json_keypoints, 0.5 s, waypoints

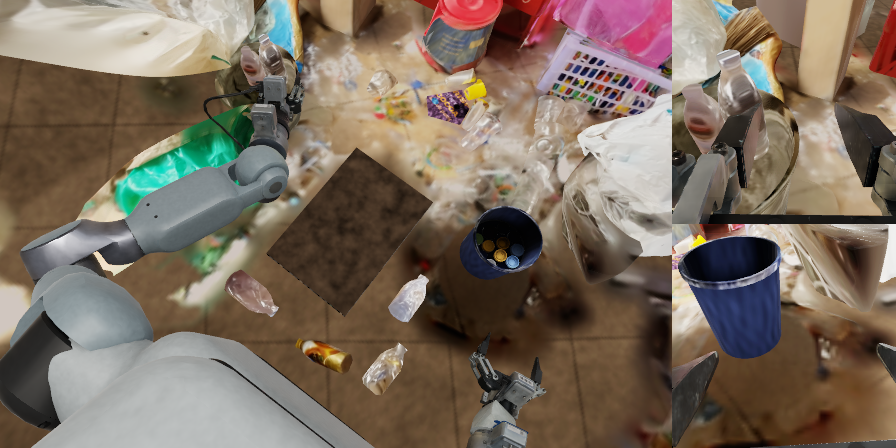R 377 -264 218, 89 13 -44, 14 -99 0, 101. L 570 455 287, 81 48 -34, 53 -85 5, 48. Camera 141 6 1193, 23 17 -96, 59 -81 0
{"right": {"points": [270.0, -278.8, 271.0, 368.2, -203.4, 218.5, 385.2, -323.6, 218.3]}, "left": {"points": [473.1, 397.1, 327.8, 587.9, 425.9, 288.4, 552.3, 483.4, 284.9]}}

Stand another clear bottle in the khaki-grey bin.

{"right": {"points": [270.0, -278.7, 270.9, 368.4, -203.6, 218.3, 385.2, -323.8, 218.0]}, "left": {"points": [397.7, 247.8, 344.6, 501.5, 233.4, 273.7, 472.7, 307.3, 261.9]}}
